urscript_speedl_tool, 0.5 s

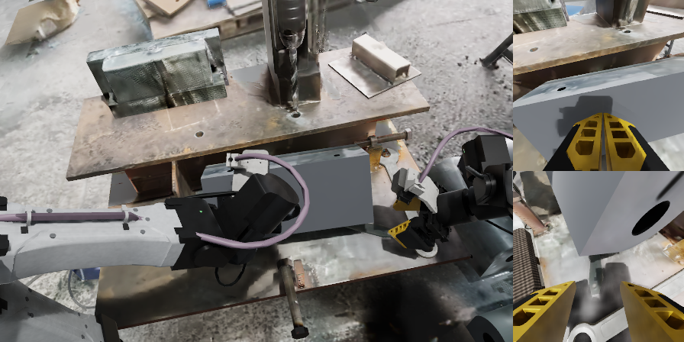R 195 636 402, -72 65 26, 35 0 94, 55. L -61 544 417, 10 52 85, 99 1 -12, 0. Camera 685, -9 75 65, 99 12 0

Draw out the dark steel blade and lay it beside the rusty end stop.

speedl(in_tool([-0.006, -0.005, 0.057, 0.05, 0.00, -0.05]), a=5) # right
rq_move(107) # right
speedl(in_tool([0.000, 0.000, 0.000, 0.00, 0.00, 0.00]), a=5) # left
rq_move(255) # left
